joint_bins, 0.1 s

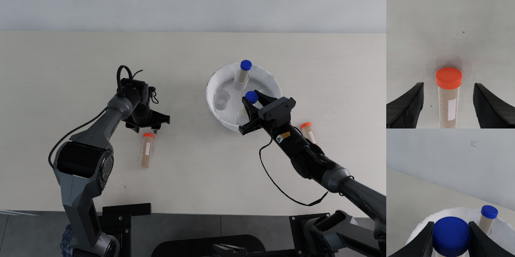R joints 25 76 -28 -2 -30 3, 347 -134 246, 88 42 -23, 43 -90 -1, 35. L joints -19 118 -82 -1 64 -10, 354 179 67, -11 1 -99, -14 -99 0, 53. Camera 4 37 959, 35 -1 -94, -7 -100 -2

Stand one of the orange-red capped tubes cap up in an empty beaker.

128 128 128 128 128 128 58 128 128 128 128 128 128 138
